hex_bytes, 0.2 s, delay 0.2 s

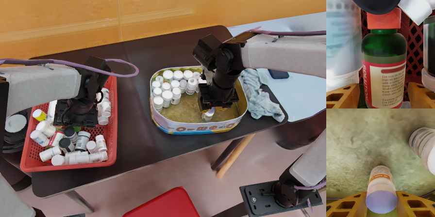R 192 582 366, 0 100 -1, 99 0 12, 29. L -207 602 311, -35 93 11, 93 34 12, 50. Camera 640, 7 85 52, 100 -8 0

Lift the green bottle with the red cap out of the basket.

800800800800800800D9080280880680080080074E
